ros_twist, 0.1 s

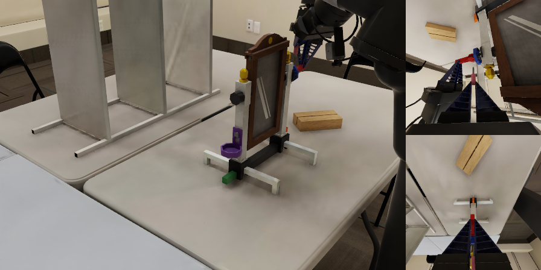R 381 -205 243, 1 21 -98, -100 0 -1, 9. L 372 -147 314, 62 -29 -73, 43 91 0, 10. Camera -206 912 640, 58 -68 -45, -76 -65 0

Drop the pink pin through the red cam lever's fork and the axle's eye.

right_twist: {linear: {x: 0.000, y: 0.014, z: -0.001}, angular: {x: 0.00, y: 0.00, z: 0.00}}
right_gripper: {position: 0.000}
left_twist: {linear: {x: 0.000, y: 0.000, z: 0.000}, angular: {x: 0.00, y: 0.00, z: 0.00}}
left_gripper: {position: 0.000}
